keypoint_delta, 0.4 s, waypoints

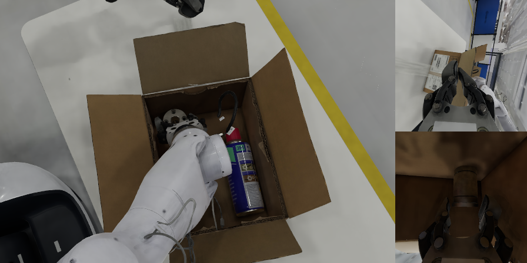R -52 976 343, -19 79 58, -94 1 -33, 66. L 1 828 546, 82 34 -45, 26 -94 -23, 0. Camera 1052, 0 95 31, 100 0 0

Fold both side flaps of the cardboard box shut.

R501487496504499503495499500 L500500500500500500500500500
